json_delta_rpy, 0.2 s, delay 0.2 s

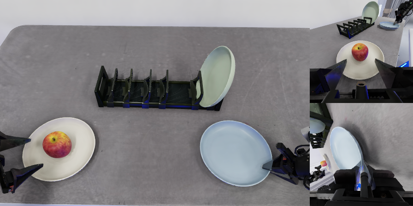R 234 -298 18, 29 57 -77, -36 -69 -63, 5. L 243 321 65, 54 -70 -47, -80 -61 -1, 85. Camera -21 0 622, 61 1 -79, 2 -100 0

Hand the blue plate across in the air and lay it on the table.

{"right": {"position": {"x": 0.0, "y": -0.3, "z": 0.2}, "rotation": {"roll": 0.3, "pitch": 0.0, "yaw": -0.3}, "grip": 0.26}, "left": {"rotation": {"roll": -0.2, "pitch": 0.1, "yaw": 0.1}, "grip": 1.00}}
